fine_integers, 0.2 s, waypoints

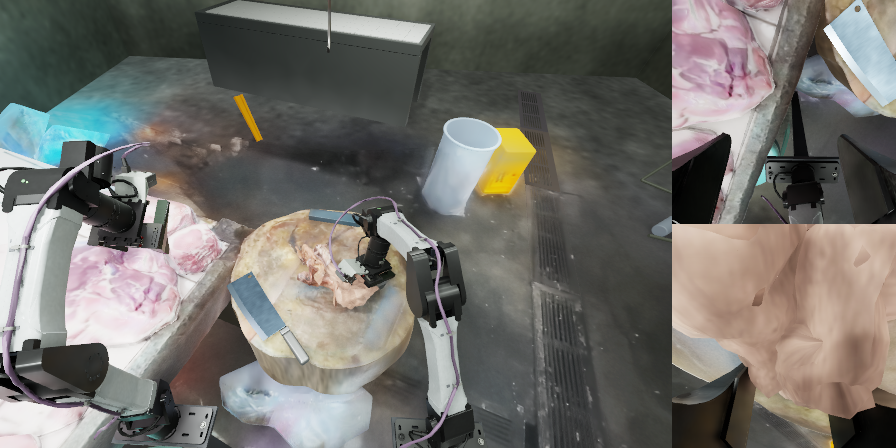R 391 -176 33, -20 15 -97, 80 60 -8, 51. L 270 356 305, 47 1 -88, 0 -100 -1, 87. Camera -126 -62 825, 69 1 -73, 5 -100 2
39095,-17595,3311,-13057,-25783,-552,5149,26966,35587,30450,-30336,116,-7652,8700

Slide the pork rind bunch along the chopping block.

41392,-19550,3455,-13078,-26896,-406,1064,26959,35587,30454,-30335,117,-7651,8700
